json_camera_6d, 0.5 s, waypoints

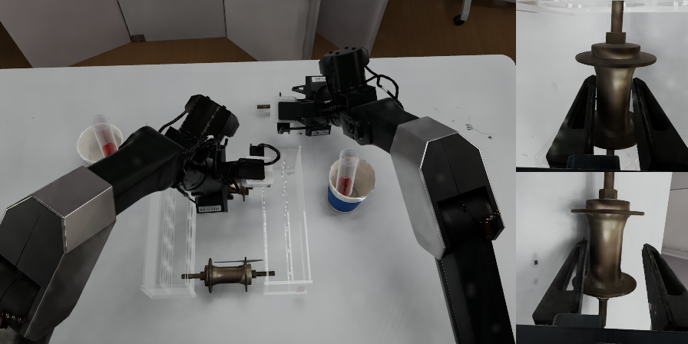R 76 -133 859, -44 -22 87, -1 -97 -25, 43. L -51 24 760, 32 18 93, 4 98 -21, 29. Camera 755, 0 -44 -90
{"right": {"position": [0.076, -0.133, 0.859], "rotation": [-0.898, 0.124, -0.422, -0.015, -0.968, -0.251], "gripper": 0.043}, "left": {"position": [-0.051, 0.024, 0.760], "rotation": [0.948, -0.104, -0.300, 0.041, 0.978, -0.207], "gripper": 0.029}}

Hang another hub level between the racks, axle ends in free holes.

{"right": {"position": [0.070, -0.134, 0.868], "rotation": [-0.900, 0.118, -0.419, -0.013, -0.969, -0.246], "gripper": 0.044}, "left": {"position": [-0.052, 0.028, 0.767], "rotation": [0.952, -0.105, -0.289, 0.044, 0.976, -0.213], "gripper": 0.000}}
